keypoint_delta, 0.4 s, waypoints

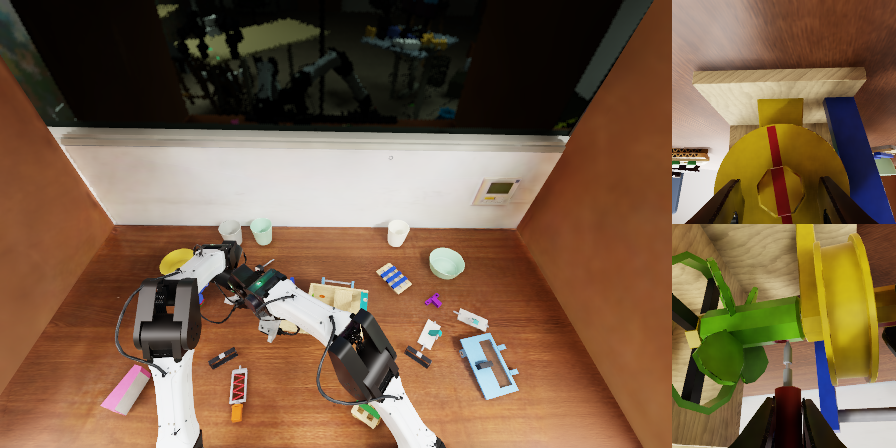R -105 764 435, 22 81 54, -93 -1 38, 11. L -164 810 446, 72 69 -9, 13 -1 99, 35. Camera 886, 2 73 69, 100 -3 0

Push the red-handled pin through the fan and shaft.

R502495498488500503509500495 L500500500501500504499500496
